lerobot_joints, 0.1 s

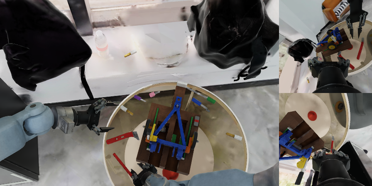R joints -132 -75 79 131 -64 5 -39, 278 96 140, 26 48 -84, -90 44 -2, 29. L joints -30 6 82 -117 -21 -13 23, 415 233 213, 51 -65 -56, -80 -11 -60, 94. Camera 129 17 1232, 37 15 -92, 39 -92 0
{"right_j1.pos": -132.4, "right_j2.pos": -75.2, "right_j3.pos": 78.8, "right_j4.pos": 131.3, "right_j5.pos": -64.1, "right_j6.pos": 4.7, "right_j7.pos": -38.9, "right_grip.pos": 28, "left_j1.pos": -29.7, "left_j2.pos": 5.8, "left_j3.pos": 82.5, "left_j4.pos": -117.0, "left_j5.pos": -20.9, "left_j6.pos": -12.9, "left_j7.pos": 23.3, "left_grip.pos": 91}

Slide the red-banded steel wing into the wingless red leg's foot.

{"right_j1.pos": -134.6, "right_j2.pos": -78.2, "right_j3.pos": 80.0, "right_j4.pos": 129.4, "right_j5.pos": -63.1, "right_j6.pos": 3.9, "right_j7.pos": -40.5, "right_grip.pos": 27, "left_j1.pos": -29.7, "left_j2.pos": 5.8, "left_j3.pos": 82.5, "left_j4.pos": -117.0, "left_j5.pos": -20.9, "left_j6.pos": -12.9, "left_j7.pos": 23.3, "left_grip.pos": 90}
